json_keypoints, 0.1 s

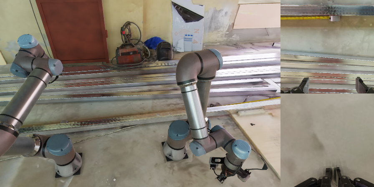R -226 -535 13, 1 0 -100, -44 90 0, 13. L 378 383 420, 48 -2 -88, 1 100 -2, 88. Camera -620 -10 1003, 77 -12 -62, -15 -99 0
{"right": {"points": [-227.7, -534.8, 133.5, -219.1, -549.4, 13.5, -233.7, -519.7, 13.4]}, "left": {"points": [321.0, 385.8, 525.5, 378.8, 436.9, 419.0, 377.7, 329.4, 421.1]}}

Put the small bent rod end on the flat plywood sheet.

{"right": {"points": [-228.5, -535.4, 136.2, -220.3, -549.8, 16.3, -234.7, -520.6, 16.2]}}
